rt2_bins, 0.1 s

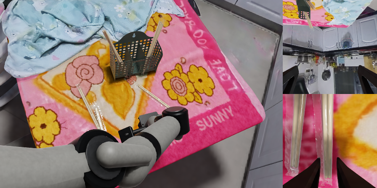R 465 -157 12, -8 1 -100, 21 98 -1, 24. L 274 258 450, 78 3 -62, -2 100 1, 89. Camera 226 -291 788, 35 32 -88, 84 -52 15

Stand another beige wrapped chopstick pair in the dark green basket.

0 128 129 128 128 128 128 209 128 128 128 128 128 128 3
